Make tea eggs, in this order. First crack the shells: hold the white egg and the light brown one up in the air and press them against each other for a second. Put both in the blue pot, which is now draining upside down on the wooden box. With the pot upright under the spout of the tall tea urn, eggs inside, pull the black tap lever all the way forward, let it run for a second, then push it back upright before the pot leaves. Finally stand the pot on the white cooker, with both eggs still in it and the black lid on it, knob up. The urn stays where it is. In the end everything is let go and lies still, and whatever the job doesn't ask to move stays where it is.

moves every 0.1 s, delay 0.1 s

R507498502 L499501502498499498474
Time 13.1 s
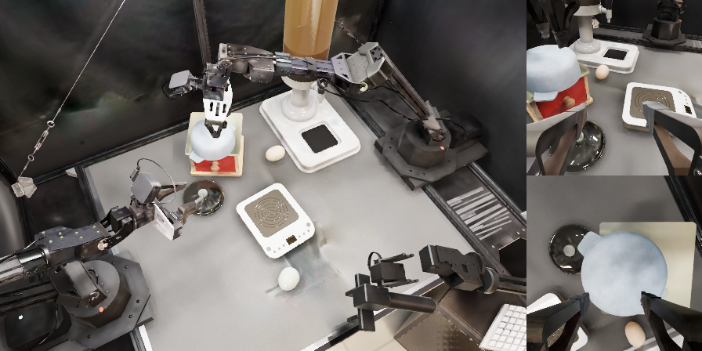C556 R473695419482598498498497400052 L465694372570532564432503573052

R514496502500498500500 L499502504497499495474
R525490506500496502500 L497504507495498492485
R534485509500493504500 L496506509494498491500
R534486510500493505500 L497506509496499492500
R534491512500492504500 L498506508496499492500
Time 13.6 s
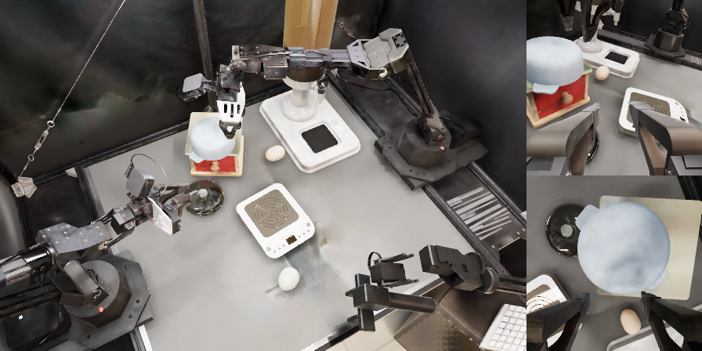C556 R485696421483599497506498400052 L463696376570528565429520568027

R537497512499491504500 L498506507494499490500
R538499512499490504500 L498505508493498489500
R537505512500490504500 L497506509493497489500
R536511511500490503500 L497506509492497488500
R535515510500490503500 L497506509492497488500
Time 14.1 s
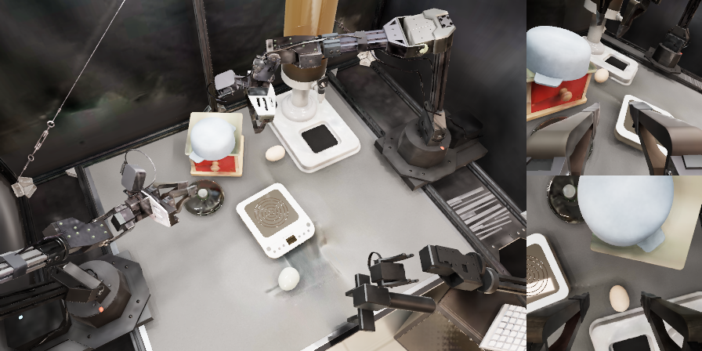C556 R501699425480598494523499403052 L462699379572523566432540561027

R532518510499490503500 L496506510492497487500
R532522509499490503500 L496505510492497486500
R528521508500491502500 L496505509492497487500
R523517507500494502500 L496505510491496486500
R518515506499495502500 L496506511489496484500
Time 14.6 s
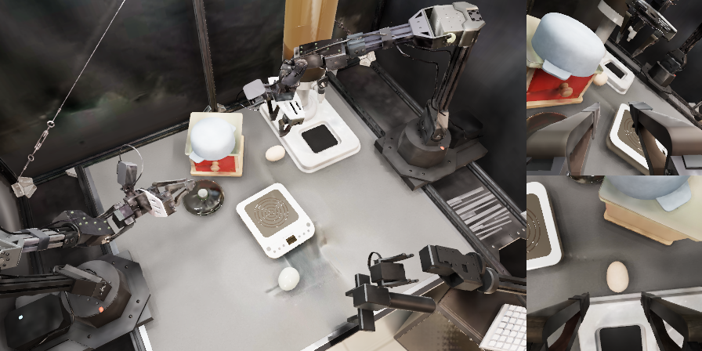C556 R514707428479597491538500407052 L460701384572518567438559552027

R511509504499497501500 L494507513489495482500
R504504503 L494506515489495481500
L494504516489495481500
L494503517490494481500
L494504517490494481500
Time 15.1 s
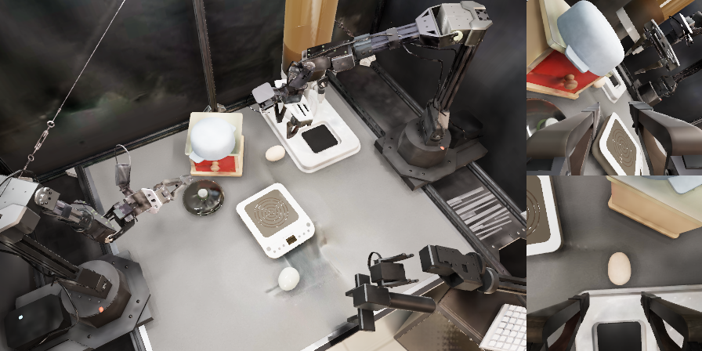C556 R518709430478597490541500409052 L458706390570511570456585530027

L495503517490494481500
L494503518490494481500
L494503517490494481500
L493504517490495481500
L494503517491495482500
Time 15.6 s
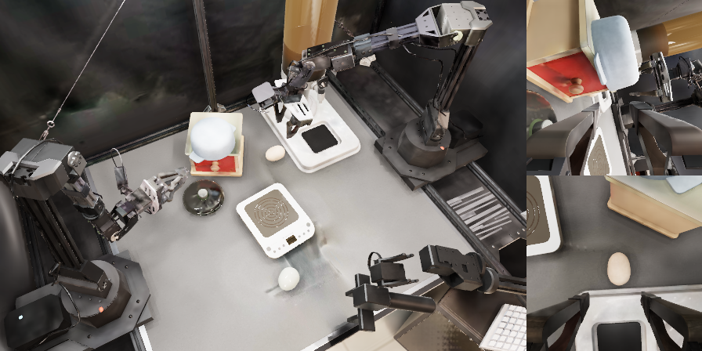C556 R517710430478597490541500409052 L455710396566505575482598509027

L495501512495496489500
L499499510497497493500
L502498510498498494500
L504498509499499494500
L505498508499500495500
